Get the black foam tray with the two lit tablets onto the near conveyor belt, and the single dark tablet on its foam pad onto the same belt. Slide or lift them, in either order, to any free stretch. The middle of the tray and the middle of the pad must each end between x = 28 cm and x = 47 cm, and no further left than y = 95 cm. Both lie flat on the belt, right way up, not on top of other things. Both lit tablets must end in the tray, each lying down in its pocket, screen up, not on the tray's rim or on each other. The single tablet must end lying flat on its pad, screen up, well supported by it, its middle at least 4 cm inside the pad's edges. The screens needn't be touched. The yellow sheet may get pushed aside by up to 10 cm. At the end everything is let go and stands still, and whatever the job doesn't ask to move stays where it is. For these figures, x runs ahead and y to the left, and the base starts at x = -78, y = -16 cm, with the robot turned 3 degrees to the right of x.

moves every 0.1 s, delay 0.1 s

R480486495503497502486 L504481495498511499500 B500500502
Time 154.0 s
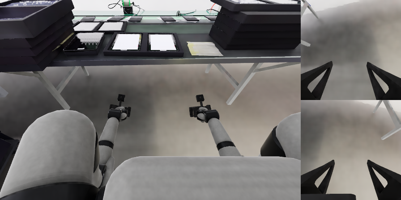C546 R588661382511569572598482502090e578605265 L451662381489569571598517498089e457603265

R462470490506494504486 L507464489496523498500
R449466486507492506478 L504452488496528499500
R453470483506493506486 L500456485495527500500
R456471482506494505478 L503456485495528499500
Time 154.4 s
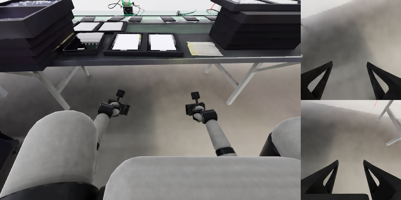C546 R570648378499561579599488511059e576608258 L456646376517573566592512463089e443597261

R453469484507493505486e489507478 L504454486496528499500
R453468485507493506478e487507481 L500452488497527500500
R454468485506493505486 L504451488497528500500
R453467486506493505478 L504452488496528499500
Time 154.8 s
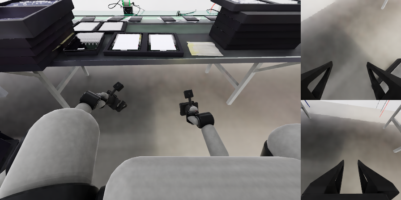C546 R549635372485552584598495521029e573610250 L459628370543576550571506429089e427582261

R454466487507494505487 L504451488496528499500
R457467486507494504478 L503450489496527499500
R455466486508493505487 L503450489497527499500
R476479493505497502500e492502495 L500470494498516500500
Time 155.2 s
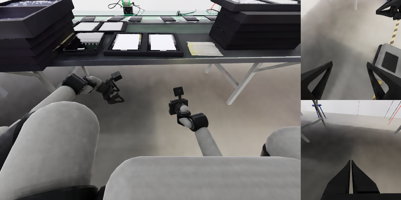C546 R529621366471542586595501531000e570610247 L462608365560576525537501407089e419568264

R497493499e493502497 L499491498499505500500
R506501502 L500505497
R503502501 L500506497
R502501501 L500503498
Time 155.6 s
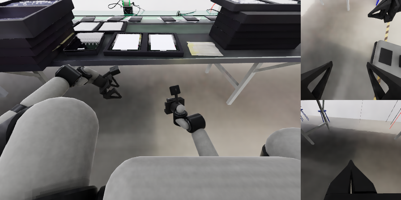C546 R527619365471540587595501532000e569611246 L462605365560576522533501406089e417564266

R502501501 L501502498
R502500501 L500502498
R502500501 L500501499
hold
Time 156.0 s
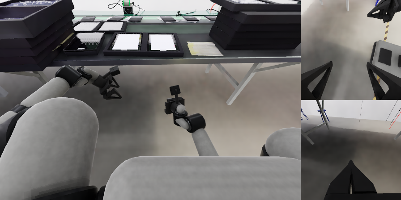C546 R527619365471541587595500531000e569611246 L462606365561576521533500406089e417564265

hold
hold
R500493500e500493499 L500493500e500493500
R500486500e500486499 L500486500e500486500
R500480500e500480499 L500480500e500480500
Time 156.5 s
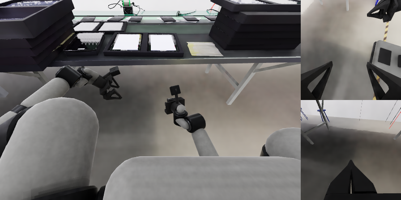C546 R528619365471541587595500531000e569610246 L462606365561576521533500406089e417564265

R500478500e500478500 L500478501e500478500
R500478500e500478500 L500477501e500478500
R500477500e500478500 L500477500e500478500
R499477500e500478500 L500478500e500477500
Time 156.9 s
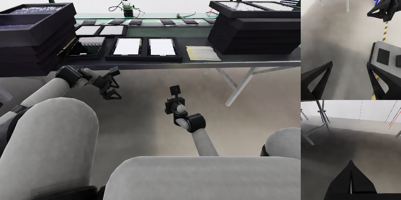C546 R528619365472541587595500531000e569611246 L462606365561576521533500406089e417564265

R499478500e500478500 L500477500e500477500
R499478500e500478499 L500477500e500477500
R499477500e500478499 L501477500e500477500
R499477500e500477499 L501476500e500477500
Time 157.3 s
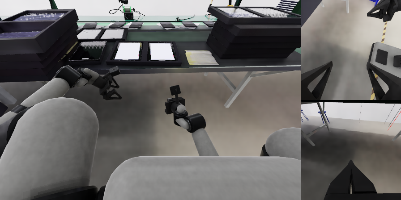C546 R528619366472541587595500531000e569611246 L462606365561576521533500406089e417564265

R499477499e500478499 L500476501e500477500
R499477500e501478499 L500477501e500477500
R499478500e501478500 L500477500e500478500
R499478499e500478499 L500477500e500478500
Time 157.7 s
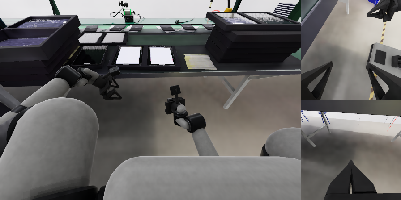C546 R528619366472541587595500531000e568611246 L462606365561576521533500406089e417564265

R499478499e500478499 L501477500e500477500
R499478500e501477500 L500477501e500477500
R499477500e501477500 L500477500e500477500
R499477499e500477499 L500477500e500477500
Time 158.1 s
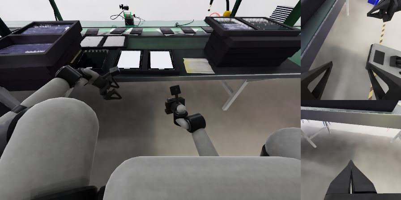C546 R528619366472541587595500531000e568611246 L462606365561576521533500406089e417564265

R499478499e500478499 L500477500e500477500
R499478500e501478500 L500477501e500478500
R499478500e501478500 L500477501e500478500
R499478500e500478499 L500477500e500477500
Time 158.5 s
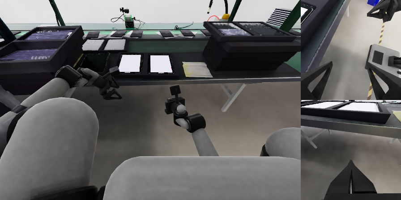C546 R528619366472541587595500531000e568611246 L462606365561576521533500406089e417564265

R499477499e500478499 L500477500e500477500
R499477499e500477499 L500477500e500477500
R499478500e501477500 L500477501e500477500
R499478500e501477500 L500476501e500477500
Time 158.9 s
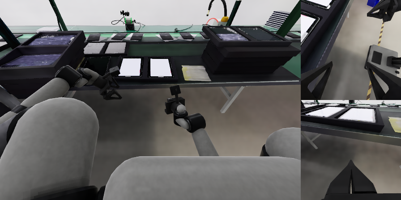C546 R528619366472541587595500531000e568611246 L462606365561576521533500406089e417564265

R499477500e500478500 L500477501e500477500
R499477499e500478499 L500478500e500478500
R499478499e500478499 L500477500e500478500
R499478500e501478500 L500477500e500477500
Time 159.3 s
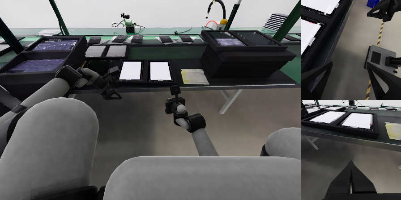C546 R528619366472541587595500531000e568611246 L462606365561576521533500406089e417564265

R499478500e501477500 L500477500e500477500
R499478500e500478499 L500477500e500478500
R499485499e500485499 L500484500e500484500
R499492499e501492499 L500491501e500491500
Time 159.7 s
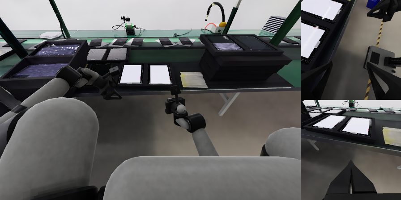C546 R528619366472541587595500531000e568612246 L462606365561576521533500406089e417565265

R499496500e501497500 L500496501e500497500
R499498500e500498500 L500498500e500498500
Re500499499 Le500498500
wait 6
B504504502
B507507503
B510511504
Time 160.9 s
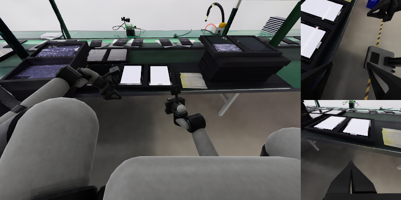C546 R528619366472541587595500531000e568611246 L462606365561576521533500406089e417564266

B513513505
B514514505
B514514505
B514513504
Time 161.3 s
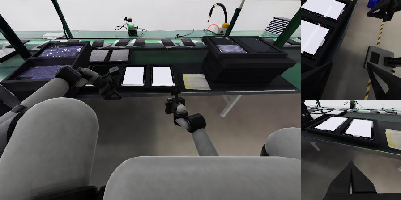C546 R528619366472541587595500531000e569611246 L462606365561576521533500406089e417564265

B513513504
B513513504
B513513505
B514514505
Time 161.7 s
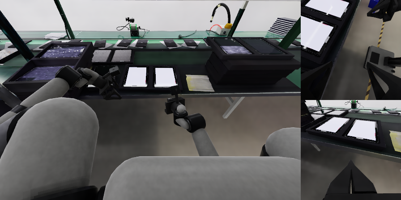C546 R528619366472541587595500531000e568611246 L462606365561576521533500406089e417564265

B514514505
B514514505
B514513504
B514513504
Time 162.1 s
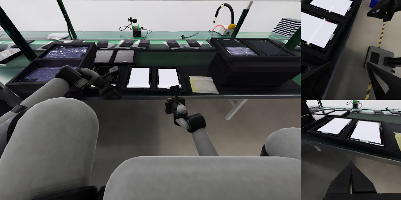C546 R528619366472541587595500531000e569611246 L462606365561576521533500406089e417564265

B514513505
B514513505
B513514505
B513514505
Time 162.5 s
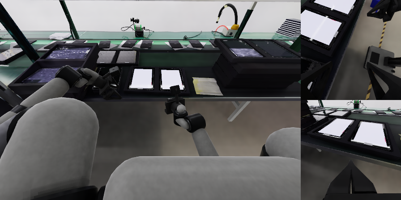C546 R528619366472541587595500531000e568611246 L462606365561576521533500406089e417564265

B513514504
B514513504
B514513505
B514513505
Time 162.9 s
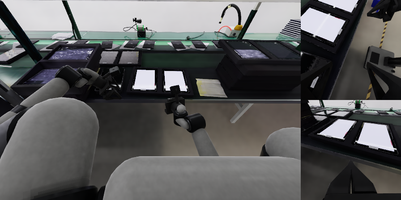C546 R528619366472541587595500531000e569611245 L462606365561576521533500406089e417564265

B510510503
B507506502
hold
hold
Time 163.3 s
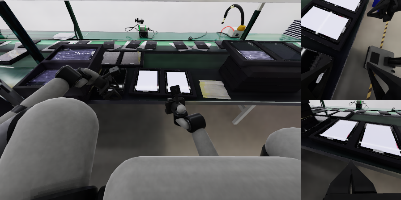C546 R528619366472541587595500531000e569611245 L462606365561576521533500406089e417564265

hold
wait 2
Le505513499
Le511526498
L503500500e517534498
